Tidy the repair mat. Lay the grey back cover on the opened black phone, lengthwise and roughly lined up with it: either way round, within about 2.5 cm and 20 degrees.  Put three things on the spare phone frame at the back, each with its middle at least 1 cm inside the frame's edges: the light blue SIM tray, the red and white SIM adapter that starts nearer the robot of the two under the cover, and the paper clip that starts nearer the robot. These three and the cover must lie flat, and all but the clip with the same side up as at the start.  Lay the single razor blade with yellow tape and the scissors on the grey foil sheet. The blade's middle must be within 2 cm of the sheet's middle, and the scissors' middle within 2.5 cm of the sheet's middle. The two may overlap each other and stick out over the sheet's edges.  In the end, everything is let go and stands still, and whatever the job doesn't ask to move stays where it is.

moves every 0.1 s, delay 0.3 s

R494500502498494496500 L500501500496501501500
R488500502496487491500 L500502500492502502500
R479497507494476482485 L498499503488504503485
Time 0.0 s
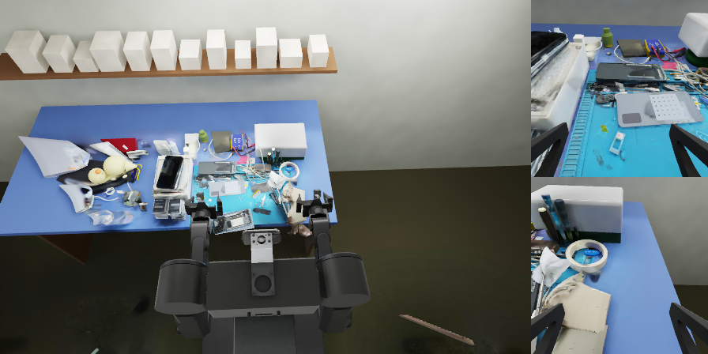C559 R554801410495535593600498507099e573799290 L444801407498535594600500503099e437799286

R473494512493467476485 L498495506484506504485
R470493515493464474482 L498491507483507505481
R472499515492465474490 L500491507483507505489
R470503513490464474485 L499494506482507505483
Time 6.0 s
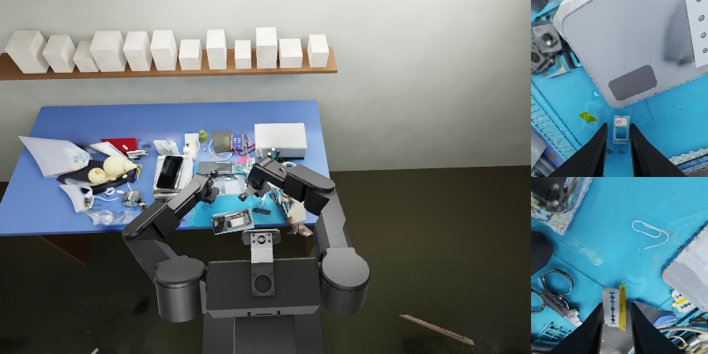C559 R496822421492599507429489569023e554740383 L444822411500600501594500466020e398754350

R503501500500500499493 L499501498499500500495
R502501500500500500493 L499501499500500500495
R501501500500500500495 L499501499500500500495
R502501499500500500495 L499501498499500500506
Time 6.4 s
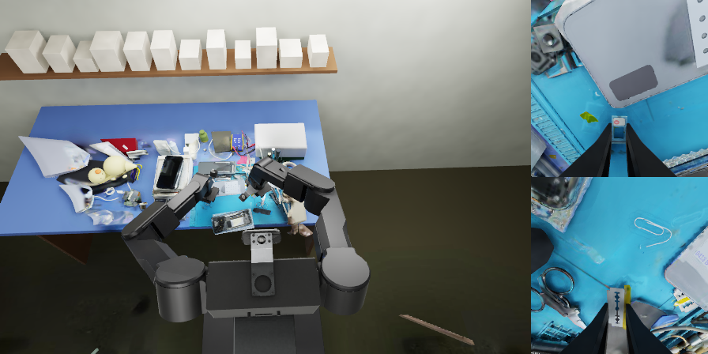C559 R497822421492599507429489569015e554740383 L443822411500600501594500466013e398754350

R502496500500502500506 L500495501
R501490500499504500500 L499488505500501500500
R497486500498509501500 L498475514503503501500
R492485500498513502500 L498464523505505500500e495471514
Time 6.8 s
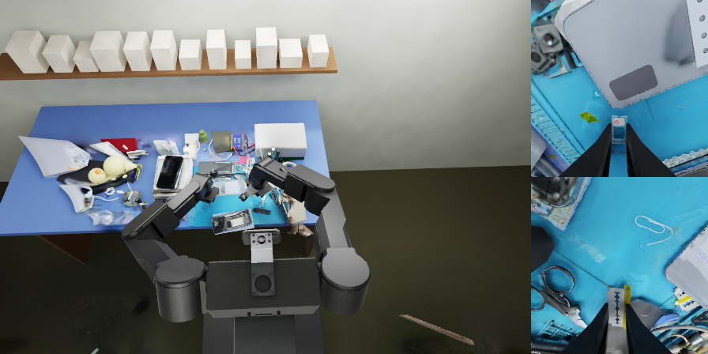C559 R498822421494599509429490570015e555740383 L444822411500600500594500466013e398753351

R491493498497511503500e500504498 L498463526506503499500e494468515
R494499497496512502500e499503499 L491471536508503502500
R502497503498513498500 L493483539507505500500
R498496503498512501500 L491491534504502501500
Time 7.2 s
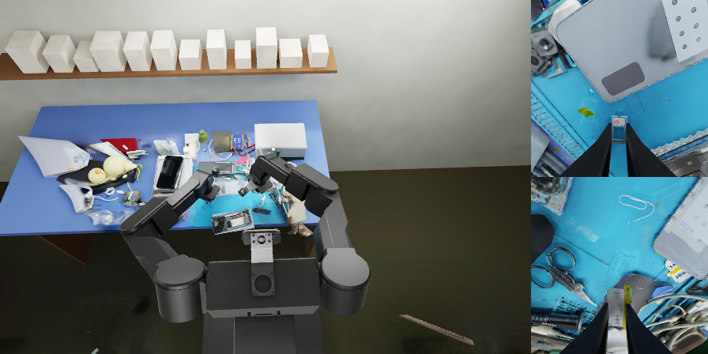C559 R498816421493600506440491580015e557741383 L443815414500600500592500461013e398749354

R497499502497512502500 L492491538504501501500
R498502501496514502500 L494489544506503500500e517480522
R498502502497513501500 L492490540505500500500e516481520
R498503503497512501500 L487489540505501502500
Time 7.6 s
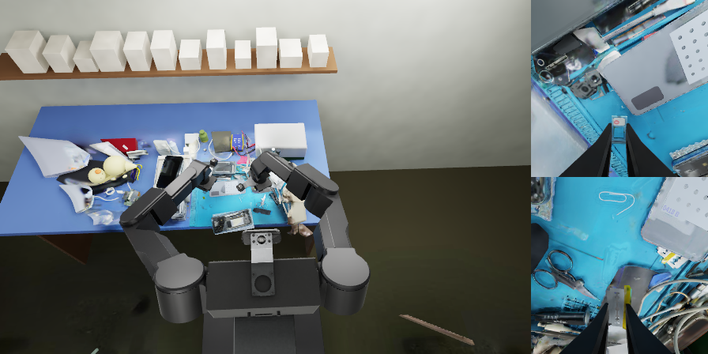C559 R500814424498600507452493588015e557742382 L441814423499600504589502454013e399743358

R497503503496514501500e495501500 L489492542505502501500
R496503502497512501500 L492491538504500501500
R496503502498508500500 L491491535504500501500
R494504501498508501500 L490493532504501501500
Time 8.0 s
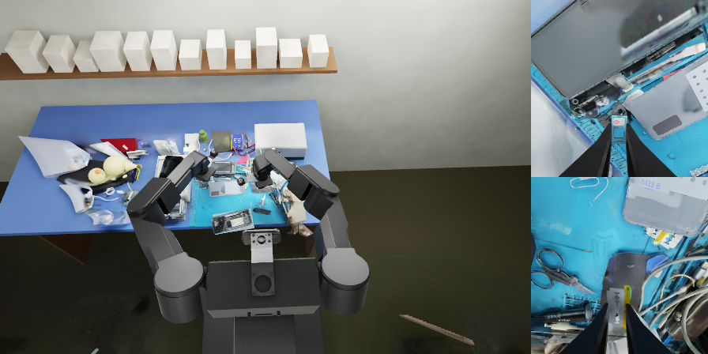C559 R502814426499600503474497596015e558743382 L439814437501600508585504447013e407738366

R493504501498508501500 L489494529503499502500
R491503499497507502500 L491492525503499501500
R491504498497505502500 L492492521503499501500
R490503497498503502500 L492492515503498501500
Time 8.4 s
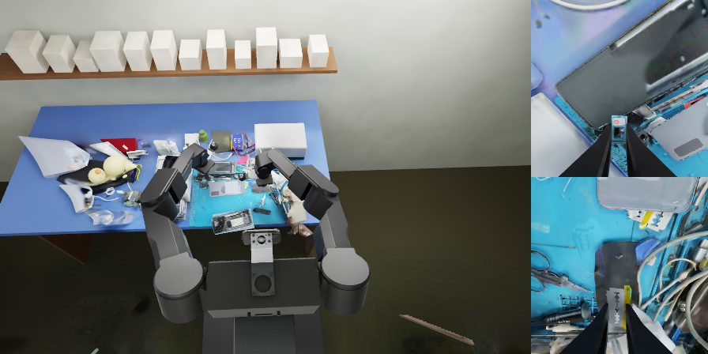C559 R505814429502600503485497599015e557743382 L437814447501599511583505444013e417735372

R490506496 L494495510502497501500
R489508495498500503500 L497497508
R490511495 L500498508
R491510495 L501497507
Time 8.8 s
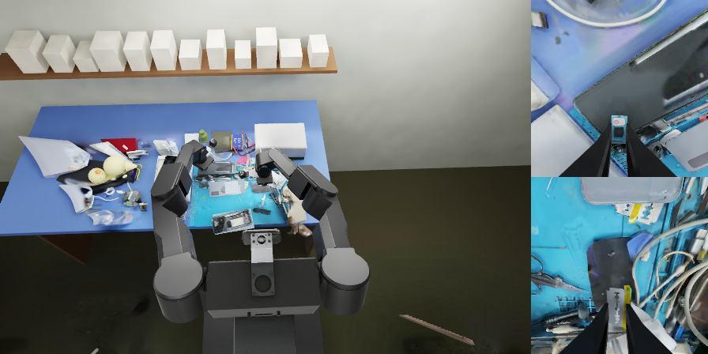C559 R505815430502600502490498599015e556743382 L435815450500599512583506445013e424734376

R491510494 L499498506
R491511494 L498499506
R492509494 L499497505
R492506494 L501495505
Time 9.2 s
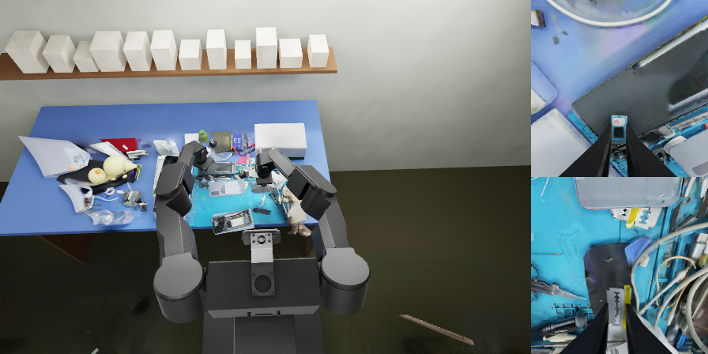C559 R504817430500600501491499600015e555743382 L435817451500599512583507445013e427734377

R492504495 L501493506
R491504495 L501493506
R491504495 L500493506
R491504495 L500494505
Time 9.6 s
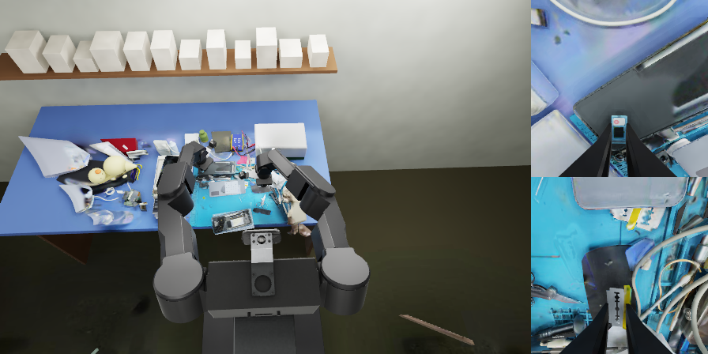C559 R504818430500600501491499600015e555744382 L435818451500599512583507445013e428734377

R493503495 L501495504
R498502497 L501496503
L501496503
L501497503
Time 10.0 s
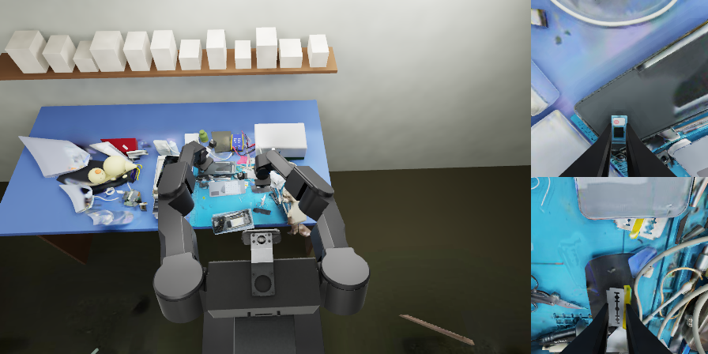C559 R502819429500600500491500600015e554744381 L435818451499599512583507445013e428734377

L501497502
Le497501499
hold
L503501499
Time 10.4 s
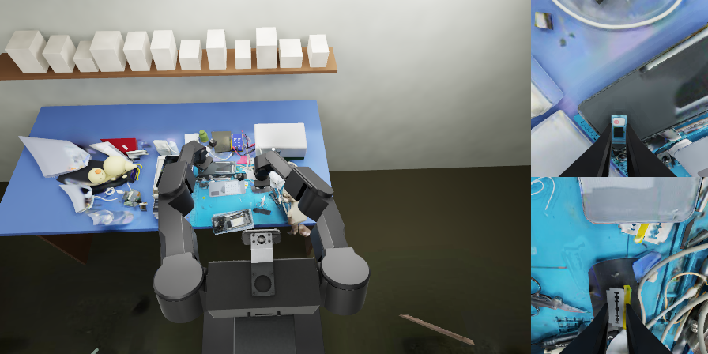C559 R502819428500600500490500600015e553744381 L435817452499599513583508445013e428734377

L501502499
hold
hold
hold
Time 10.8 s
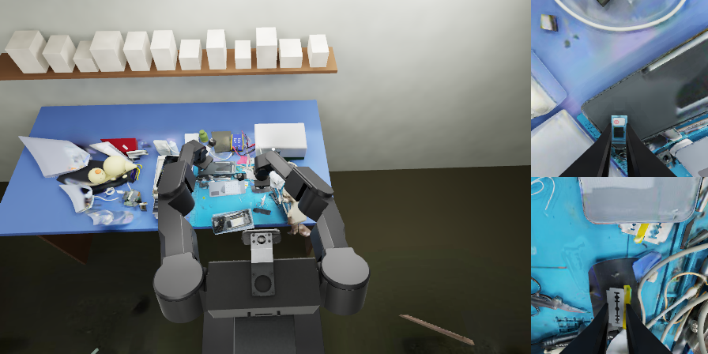C559 R502819428500600500490500600015e553744381 L435816453499599514583508445013e428734377

R500500500501500500514 L500500500500500500514
R500500500500500500511 L501500500500500500511
R499500499500500500506 L500500500500500500506
hold
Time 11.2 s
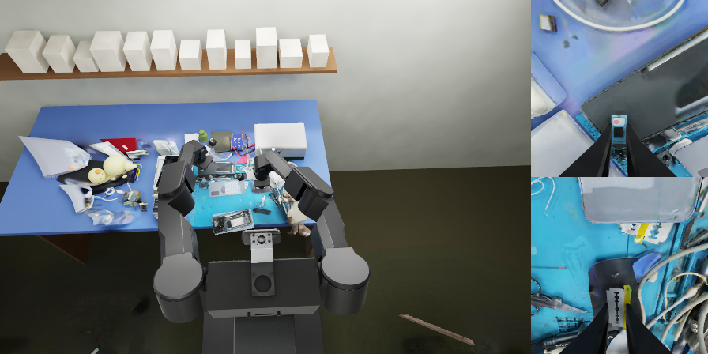C559 R502819428500600500490500600020e553744381 L435816453499599514583508445017e428734377

hold
hold
R500494499500506500500 L501497500
R500487498500511500500 L500494500
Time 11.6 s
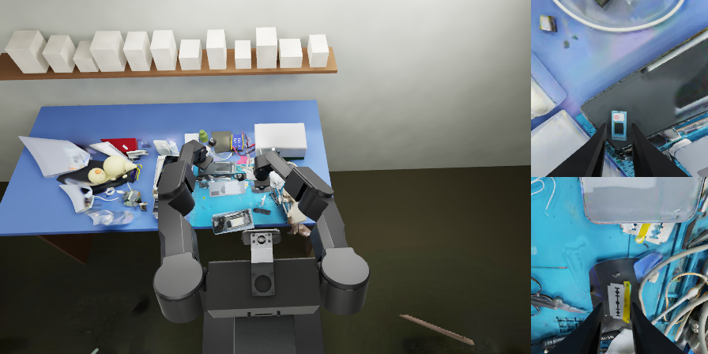C559 R502820428500600500490500600026e554746381 L435816453499599514583508445023e428734377

R498479495501525502500 L502489500
R497473493501539502500 L499484499
R492477484501541504505 L497482498
R487480479502541504505e521500496 L498482497
R489485475503539502512 L499483495
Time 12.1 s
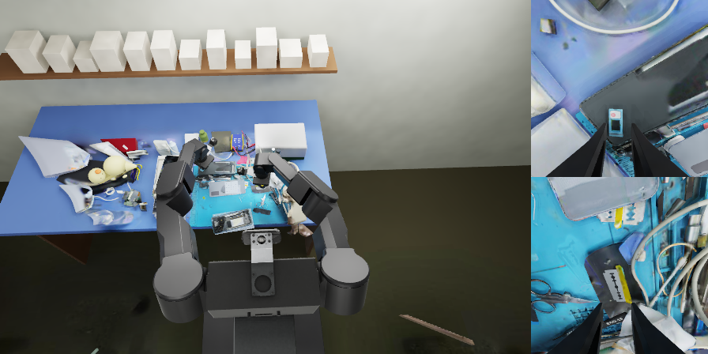C559 R504814428504600500523499597026e559750379 L436814452498599513583508445023e426733377

R497490475504537497510 L498483494
R491491472502539500514e500492504 L495485492
R490496468501538500510e493493505 L494487491
R491494472502538499514 L493488489
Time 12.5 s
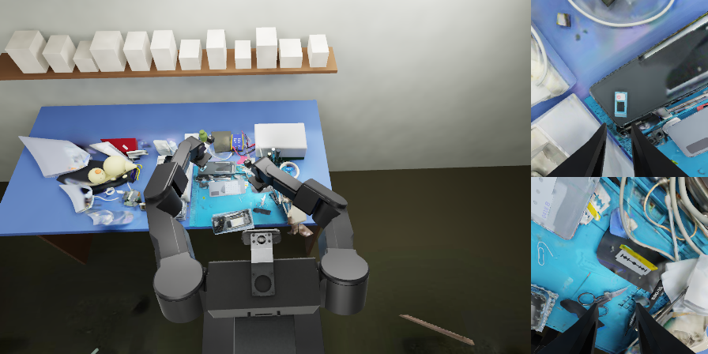C559 R503809419500600500586500551039e566754375 L433807450498599513584508446023e416732373

R489492473501539500510 L493490488
R486503480501527501509 L494494488
R488513488501515501505 L495496488
R496519495500509501500 L498497491
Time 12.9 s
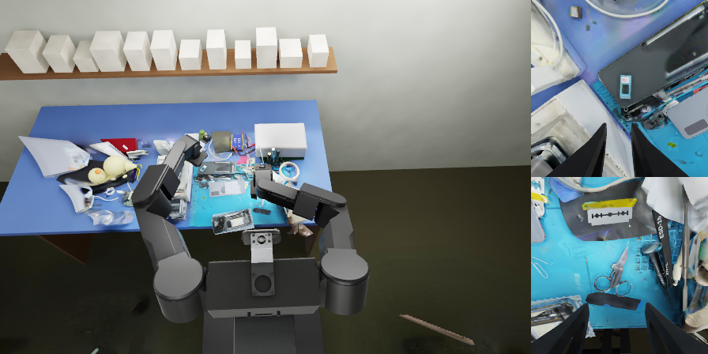C559 R503809406501600500599499485057e565755375 L430801447499599514583509446023e408731369

R500519501499503500500e496506497 L498498494
R501508505e498497503 L499500496
R501496508 L499501497
R500494507 L499502497
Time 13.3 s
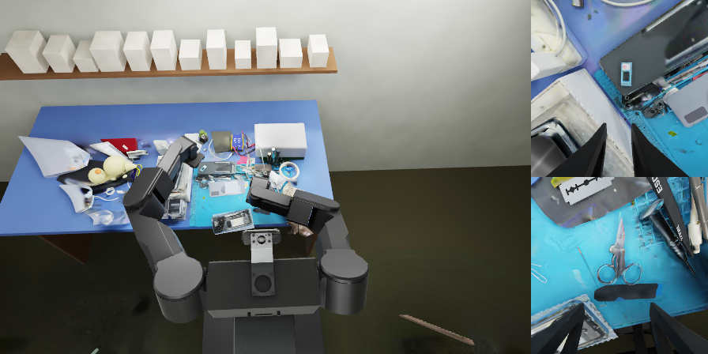C559 R501817401499600499596501473061e561759373 L429800445499599514583509445023e404731367

R500496506 L499502497
R500496506 L499502497
R500496506 L499502497
R500496505 L499501497
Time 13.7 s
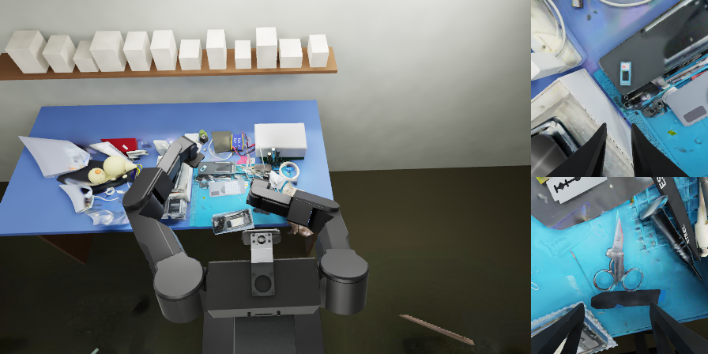C559 R501817402500600499596500473061e561759373 L429800444499599514583509445023e403731366

R499498503 L499500498
hold
hold
hold
hold
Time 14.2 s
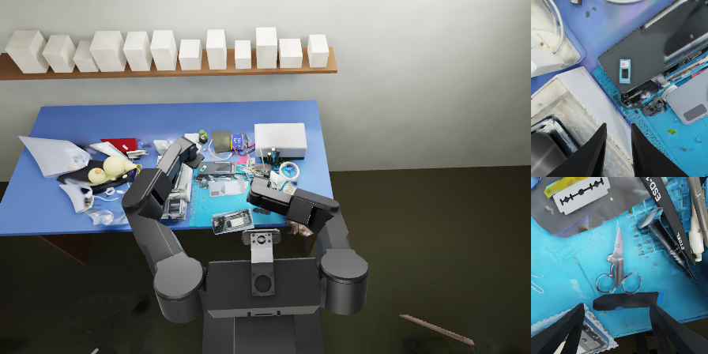C559 R501816404500600500596500472061e561758374 L428800444499599514583508445023e403731366

hold
R502503505
R505506510
R506506510
R503507504
R500509499e501500500
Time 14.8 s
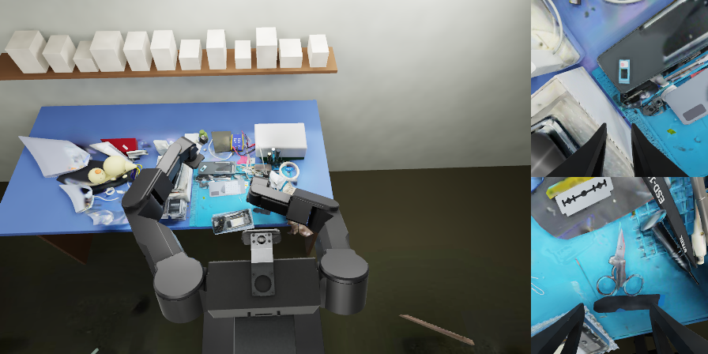C559 R501816405501600501596500474061e560758374 L429800444499599514583508445023e403731366

R499509497e500500500
R501506500
R501508500
R500508498
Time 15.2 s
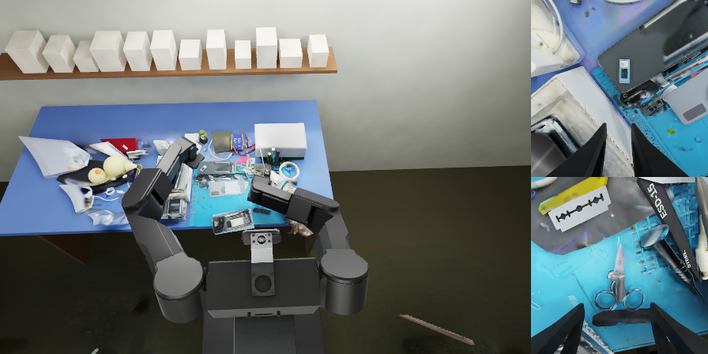C559 R502819406500600500596500472061e560758374 L428800444499599514583508445023e403731366

R500507497
R500508496
R500507496
R499505496
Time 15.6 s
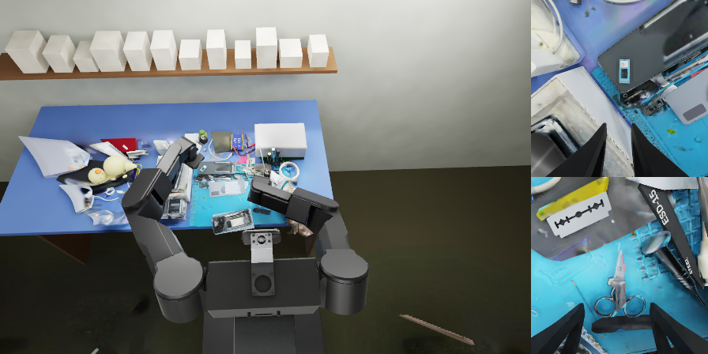C559 R502820407501600501596500473061e560758374 L428800444499599514583508445023e403731366

R500504497
R500504497
R500503497
R500502498
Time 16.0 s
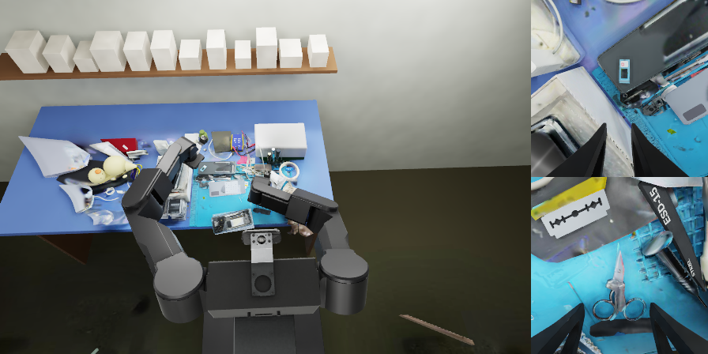C559 R502821407501600501596499473061e560759373 L428800444499599514583508445023e403731366

hold
hold
R500502499
R500503500
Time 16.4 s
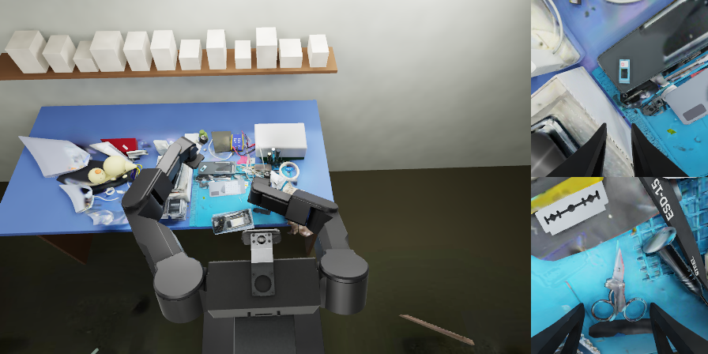C559 R502822407500600500596500472061e560760373 L428800444499599514583508445023e403731366

R500503499
R500503499
R500503499
R500502499
R500502499
R501503499
R501502499
R501502499
R500502499
R501502499
R501502499
R501502499
R500502499
R501502499499499500495
R501503499499499500495
R501502499500499500492
R499502499500499500492
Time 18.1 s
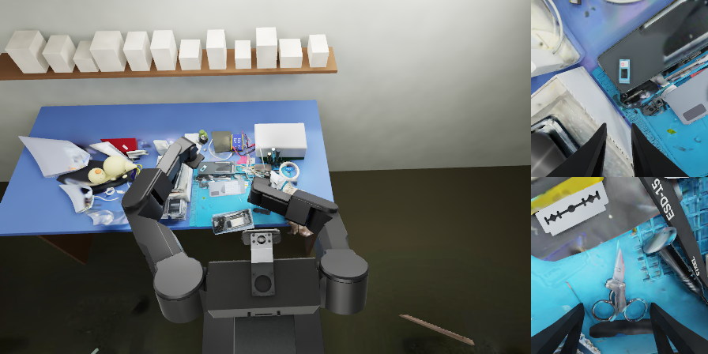C559 R502822407500600500596500472061e560760373 L428800444499599514583508445023e403731366

R499501499500498500492
R500499498500499500492
R500499498500499500492
R500499498500499500492
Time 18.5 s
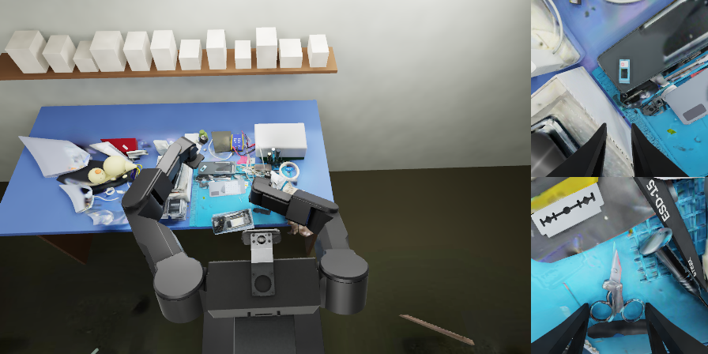C559 R503822407500600500596500472051e560760373 L428800444499599514583508445023e403731366

R500499498500499500495
R500499498500499500495
R499494501500495500506
R498488502500492500500
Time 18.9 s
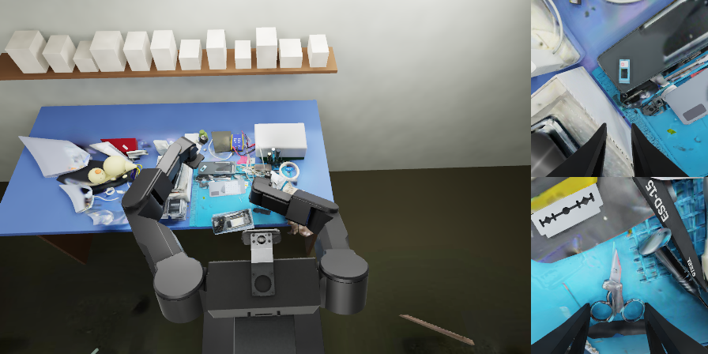C559 R503822407500600500596500471050e560760373 L428800444499599514583508445023e403731366

R499482505501478500500
R501476509502466500500
R509474515503463499500
R509477514502463499500
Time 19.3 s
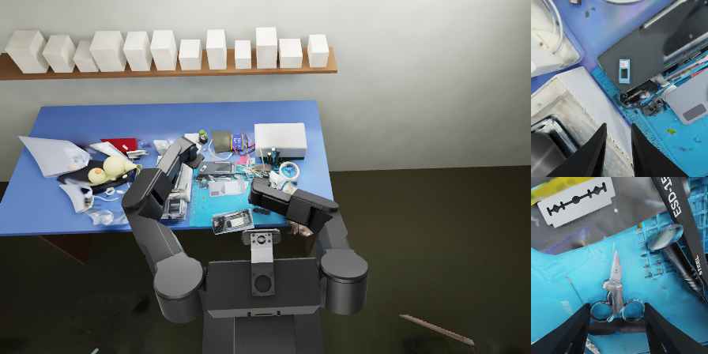C559 R500821405499600498599501489050e562757374 L428800444499599514583508445023e403731366

R509483513502464499500e516459515
R509486513502463499500e512459514
R514486521504463497500
R515491523502465498500
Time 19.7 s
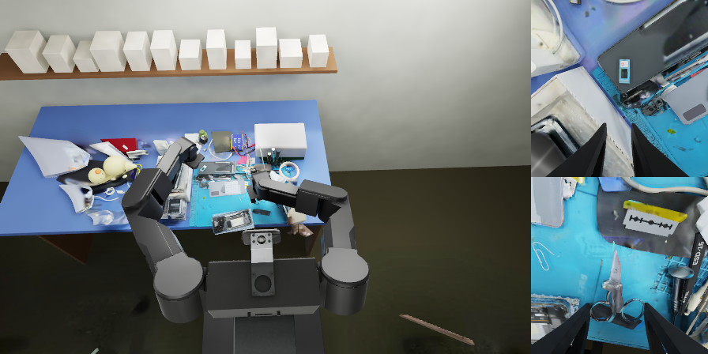C559 R500815408498600498592502538050e566747379 L428800444499599514583508445023e403731366

R518496526502467497500
R521496530503468497500
R519495531503468498500
R516494531504467498500
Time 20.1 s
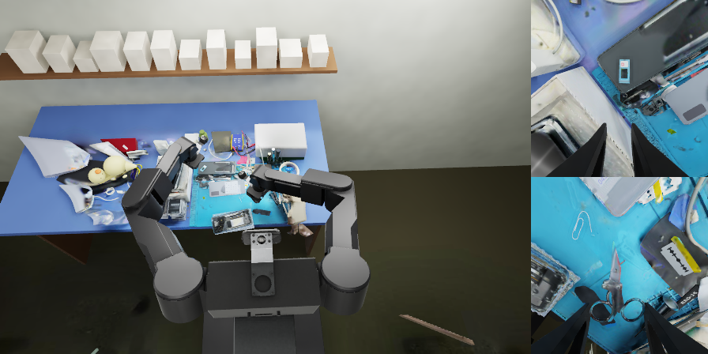C559 R500813412498600497547504588050e567735383 L428800444499599514583508445023e403731366

R510495527503467498500
R508496526503468497500
R508498525503475497500
R507498522503481498500
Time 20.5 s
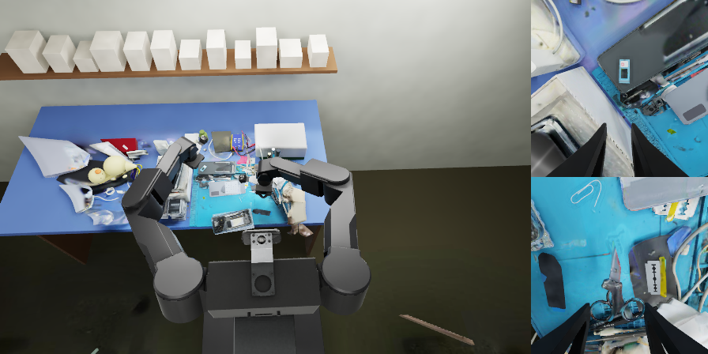C559 R505814419498600497493503600050e562728386 L428800444499599514583508445023e403731366

R507497518503487498500
R505494513502493499500
R503496511503497499500
R502498509
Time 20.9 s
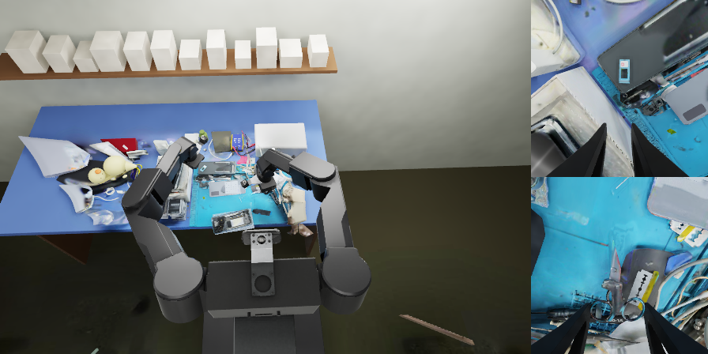C559 R506816424499600498460502592050e553725387 L428800444499599514583508445023e403731366

R501500507
R501501505
R502501505
R502502504
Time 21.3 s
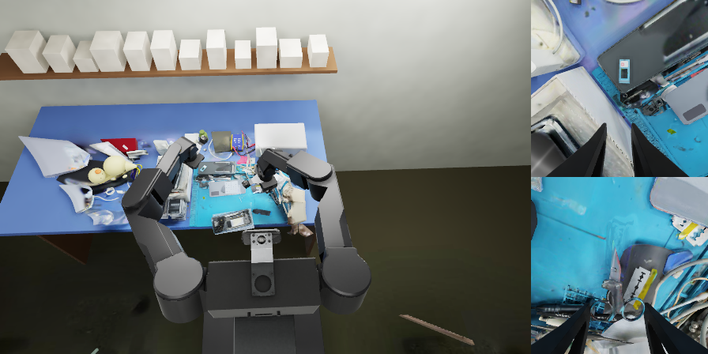C559 R506817425499600499458501591050e550724387 L428800444499599514583508445023e403731366

R502503503
R501503502
R501502502
R501500503
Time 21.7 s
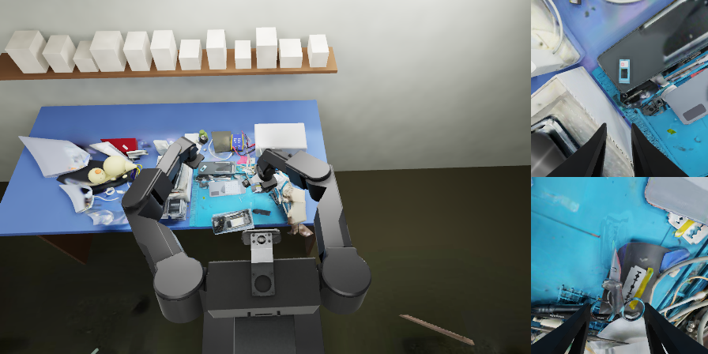C559 R506818426499600500458500591050e549725387 L429800444499599514583508445023e403731366

R501499503
R501499502
R501499502
R500499502
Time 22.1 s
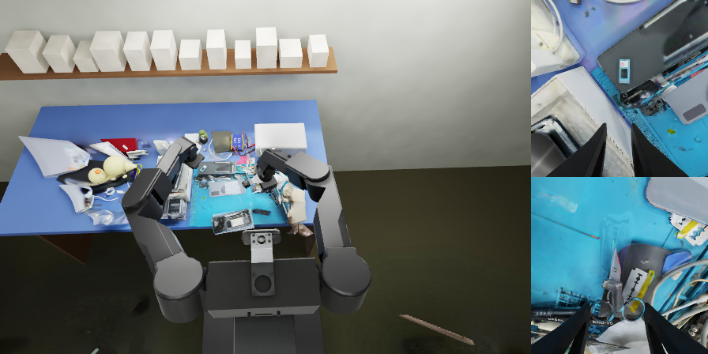C559 R506818426499600500458500591050e549725387 L429800444499599514583508445023e403731366

hold
R501498502
R501498502
R500499501
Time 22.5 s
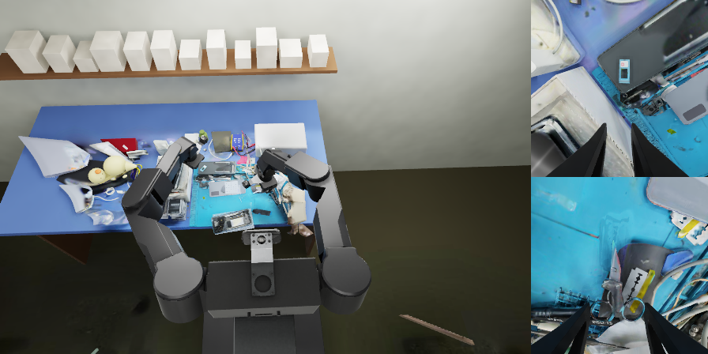C559 R506819426500600500458500591050e548725387 L429800444499599514583508445023e403731366

R500500501
R500499500
Re503504499
R500500500500500500514
R497500499499501502511e499499500
R501502498499500500506e498499500
R504501501
hold
R500498502
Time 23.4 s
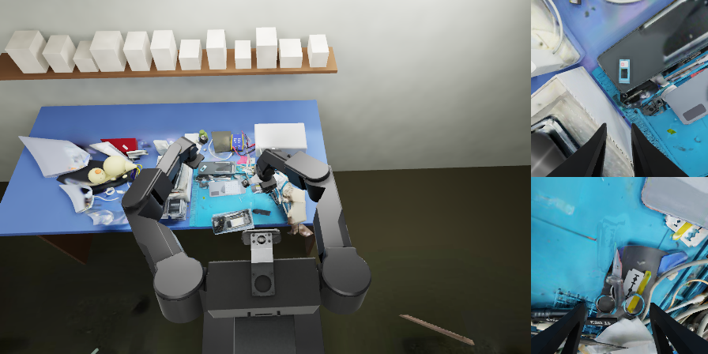C559 R506819426500600500458500591060e548725387 L429800444499599514583508445023e403731366

R500494501 L508501495500496500508
R500489500 L517501489499491499508
R501479498 L538506477498484497506
R504469498 L551508470497477497500
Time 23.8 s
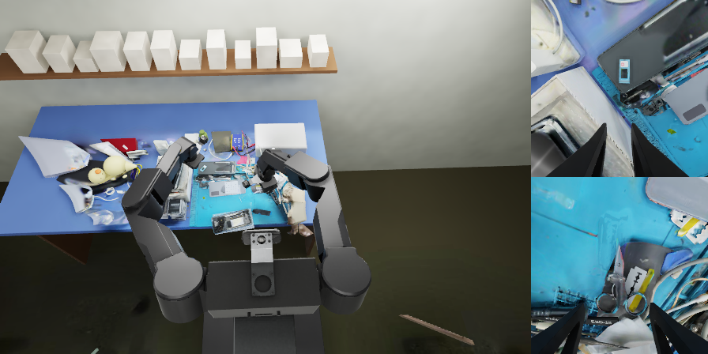C559 R507819427501600501457500591060e549725387 L428800443498599514584509447025e403732366

R514467497 L563511464497479496500
R519472493 L569511465498479496500
R522480487 L569509466498478496500e531515511
R522483485 L565509467498478496500e535511513
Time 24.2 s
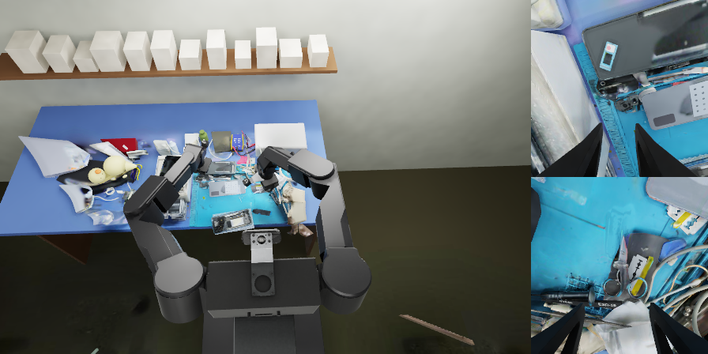C559 R510810426503600501458500591060e555721387 L441804433496600507599505485031e405739364

R522482485 L558509468498479499500
R522481486 L560509469498477497500
R519483488e533492491 L551520475497485497500
R516485489e528495492 L538526486498493498500e532519500
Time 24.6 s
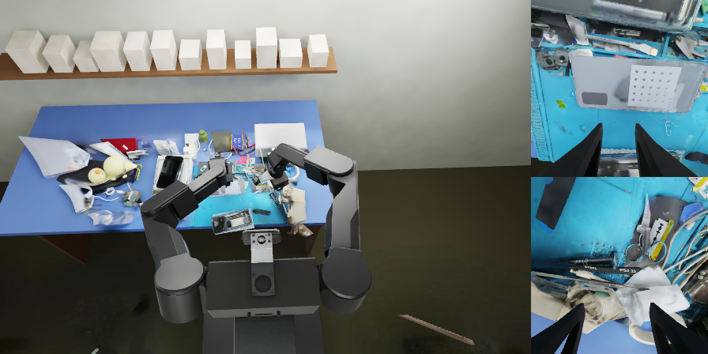C559 R521805422503600500458501591060e569716386 L464808420497600503597502525031e417748367

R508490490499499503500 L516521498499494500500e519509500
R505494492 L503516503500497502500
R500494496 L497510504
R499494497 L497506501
